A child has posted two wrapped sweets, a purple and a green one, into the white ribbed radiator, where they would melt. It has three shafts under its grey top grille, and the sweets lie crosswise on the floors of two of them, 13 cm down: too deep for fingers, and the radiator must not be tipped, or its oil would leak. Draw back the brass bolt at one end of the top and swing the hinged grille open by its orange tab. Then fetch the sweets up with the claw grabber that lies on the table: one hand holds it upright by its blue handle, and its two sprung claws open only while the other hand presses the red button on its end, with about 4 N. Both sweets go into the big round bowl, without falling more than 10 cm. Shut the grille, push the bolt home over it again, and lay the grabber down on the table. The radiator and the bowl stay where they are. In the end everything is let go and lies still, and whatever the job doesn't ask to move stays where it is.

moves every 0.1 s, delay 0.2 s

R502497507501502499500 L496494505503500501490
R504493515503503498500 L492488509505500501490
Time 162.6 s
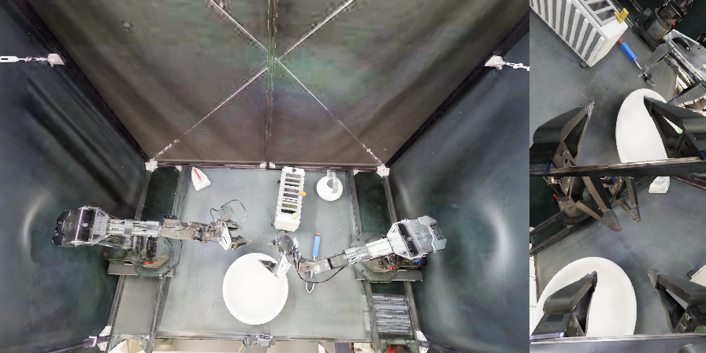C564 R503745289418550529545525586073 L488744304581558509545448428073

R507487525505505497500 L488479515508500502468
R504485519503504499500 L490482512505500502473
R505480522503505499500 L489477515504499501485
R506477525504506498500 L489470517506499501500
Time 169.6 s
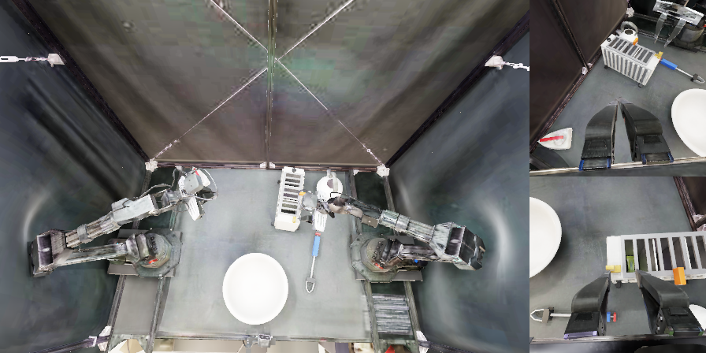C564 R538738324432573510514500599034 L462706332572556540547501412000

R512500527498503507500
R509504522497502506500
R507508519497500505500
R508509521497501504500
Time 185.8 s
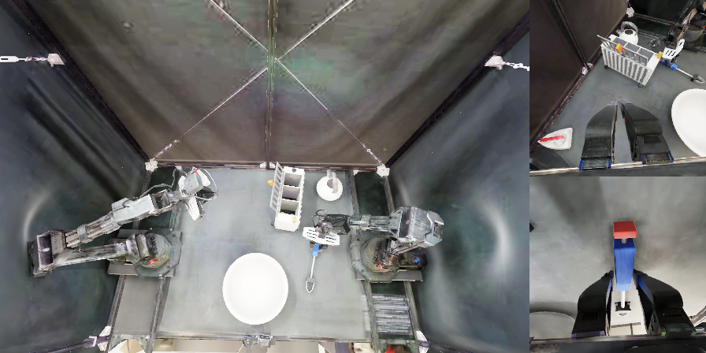C564 R561783298493597475597500475022 L462706332572556540547501412000

R500500500500500500479
R500500500500500500479
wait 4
R500493500
R500486500
R499471501
R495460503502500502490
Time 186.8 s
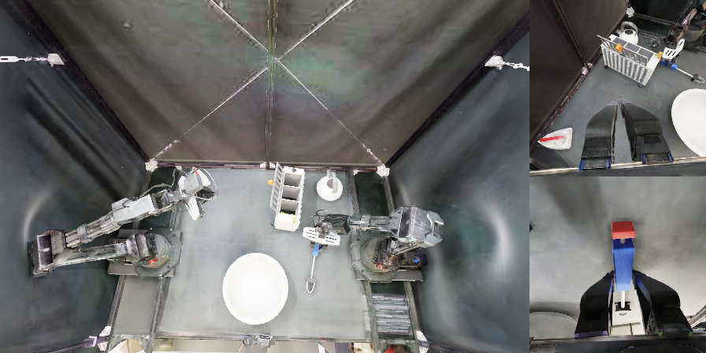C564 R562782298495596474597499476022 L462706332572556540547501412000

R494462503502499503490
R493461505504497504490
R492457506505496505490
R490453507506495506490
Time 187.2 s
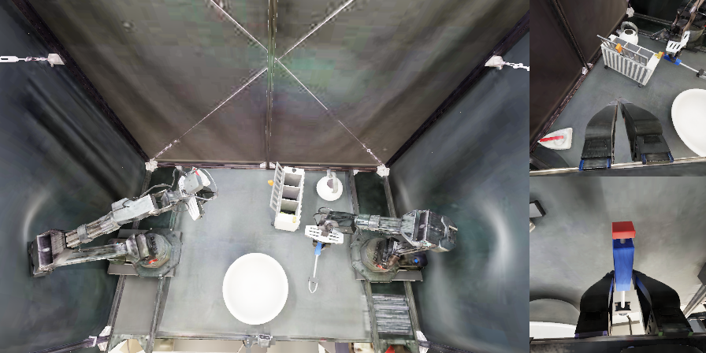C564 R562772298495597475597499476022 L462706332572556540547501412000

R492467504505497504490
R491467505507495505490
R489462508509492507490
R488461508509491508490
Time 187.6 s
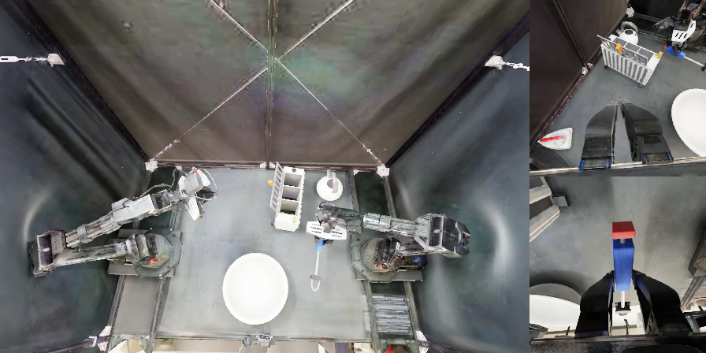C564 R561761300492598480598504480022 L462706332572556540547501412000

R487463510512490510490
R485463512514488511490
R483461514516486512490
R483460515516485513490
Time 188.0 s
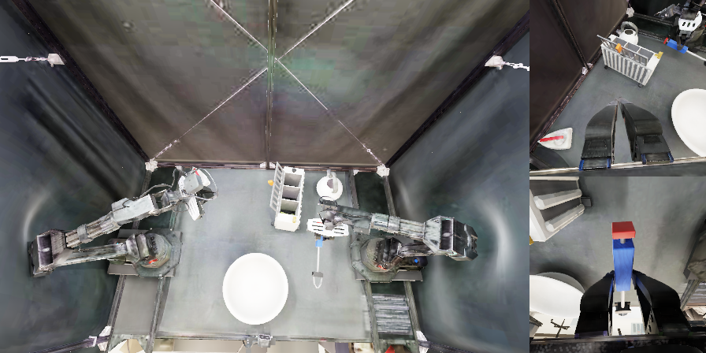C564 R558749303485598491599514493022 L462706332572556540547501412000

R483460515517485513490
R483460515517486513490
R482459514517486513490
R482459514517486513490
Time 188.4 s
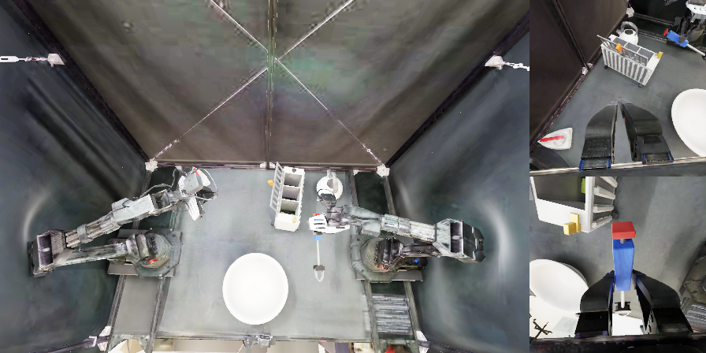C564 R555740308475597503596524511022 L462706332572556540547501412000

R482458514517485514490
R483458514516485514490
R483457514516486514490
R483457515516487514490
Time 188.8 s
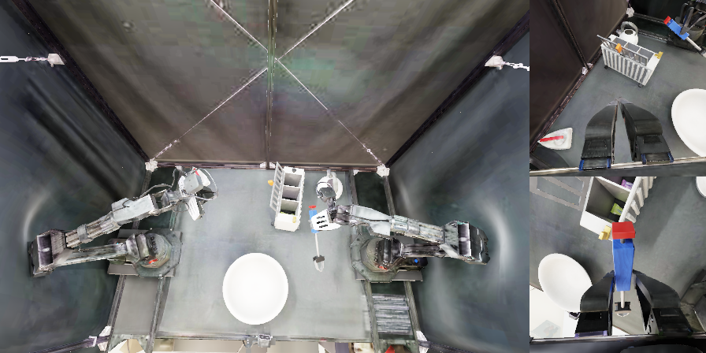C564 R550729312462591515589532533022 L462706332572556540547501412000

R483457516517487514490
R484456517517487513490
R484456516517487514490
R484455516516487514490
